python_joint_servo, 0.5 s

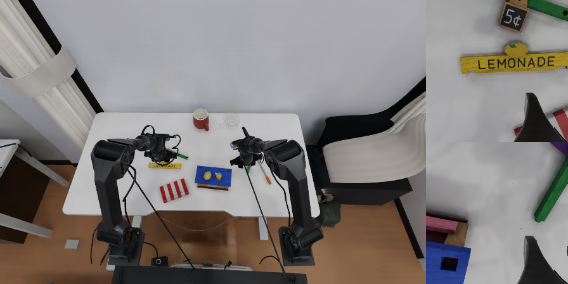R joints 25 128 -70 -12 35 25, 351 -162 84, 6 -9 -99, 18 -98 10, 30. L joints -12 120 -61 7 26 -17, 367 226 110, 16 -2 -99, -6 -100 1, 29. Camera -135 -16 1090, 52 1 -85, 1 -100 -1
right.servo_j([0.430, 2.235, -1.226, -0.208, 0.618, 0.445])
right.gripper.move(0.030)
left.servo_j([-0.204, 2.086, -1.069, 0.130, 0.455, -0.290])
left.gripper.move(0.029)

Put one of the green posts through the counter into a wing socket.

right.servo_j([0.367, 2.285, -1.221, -0.175, 0.532, 0.644])
left.gripper.move(0.030)
